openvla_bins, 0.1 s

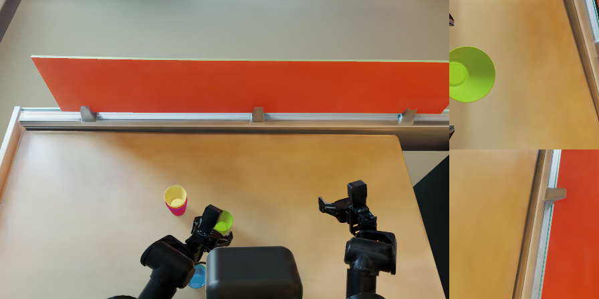R 363 146 1265, -23 -42 88, 96 -24 14, 107. L -26 255 1252, 33 -17 93, 87 44 -23, 95. Camera 1337, 2 -49 -87

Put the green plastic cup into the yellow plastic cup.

128 128 128 128 128 128 255 131 126 138 128 128 128 229
